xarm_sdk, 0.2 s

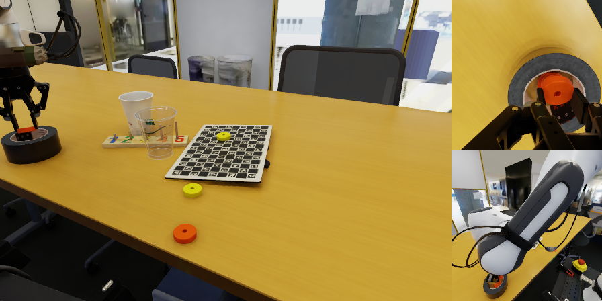R 427 302 80, 0 0 -100, -72 70 0, 35. Camera -6 -369 332, 83 34 -44, 37 -93 -1
arm.set_servo_cartesian([427.3, 302.0, 79.7, 179.9, -0.1, -134.1])
arm.set_gripper_position(340)

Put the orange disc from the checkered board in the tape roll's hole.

arm.set_servo_cartesian([435.9, 311.3, 49.1, 180.1, 0.0, -134.8])
arm.set_gripper_position(3)
